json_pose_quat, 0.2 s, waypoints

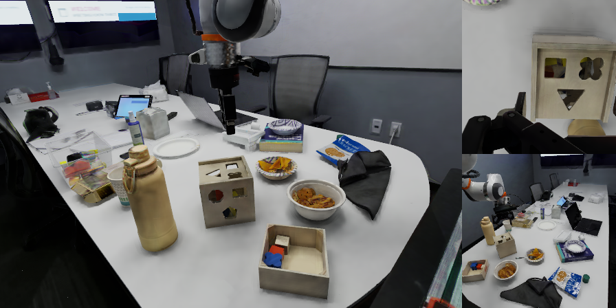R 572 123 243, 0 0 -100, -82 58 0, 88. Camera 70 558 476, 69 -59 -42, -68 -73 -8
{"arm": {"position": [0.572, 0.123, 0.243], "rotation": [0.000, 0.461, -0.888, -0.001], "gripper": 0.088}}

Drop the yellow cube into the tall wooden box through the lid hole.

{"done": true}
